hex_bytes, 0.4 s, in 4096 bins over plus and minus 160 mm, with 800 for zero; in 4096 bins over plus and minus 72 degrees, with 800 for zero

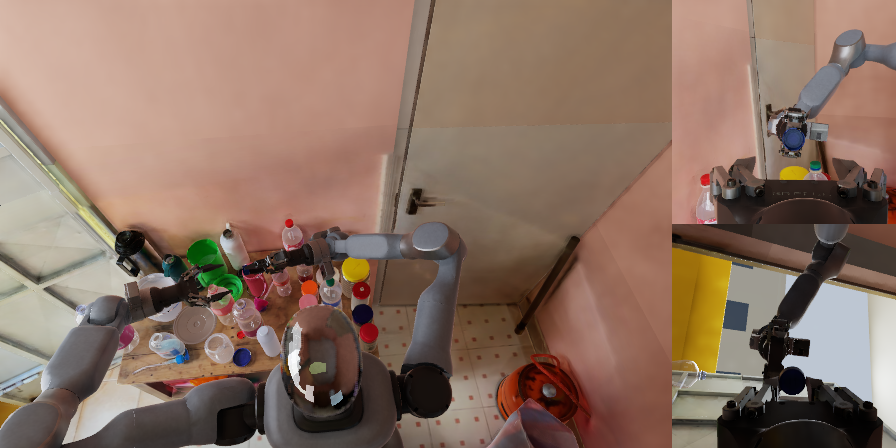R -271 980 508, -87 -27 -41, 31 -95 -3, 29. L -329 980 483, 89 19 42, 42 6 -91, 83. Camera 1407, -2 83 56, 100 2 0

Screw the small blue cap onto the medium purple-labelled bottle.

80E84172D93A87F6BDE205348907B18BF6FF7862F9
